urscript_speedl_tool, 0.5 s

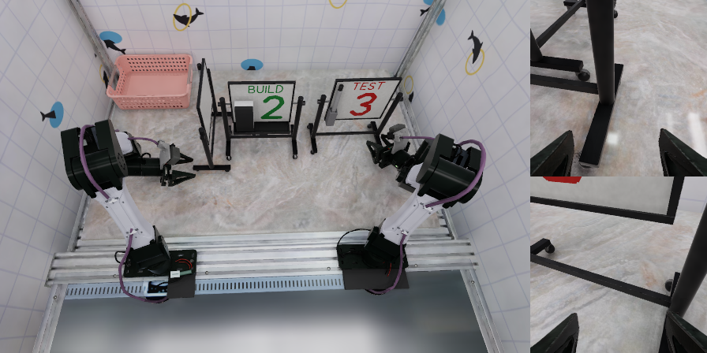R 383 803 579, -44 28 85, 89 2 46, 59. L -225 816 478, 91 36 20, 22 -2 -98, 56. Camera 881, 1 88 48, 100 -2 0

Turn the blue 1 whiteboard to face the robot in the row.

speedl(in_tool([0.000, 0.000, 0.000, 0.00, 0.00, 0.00]), a=5) # right
rq_move(95) # right
speedl(in_tool([0.000, 0.000, 0.000, 0.01, 0.00, 0.00]), a=5) # left
rq_move(102) # left
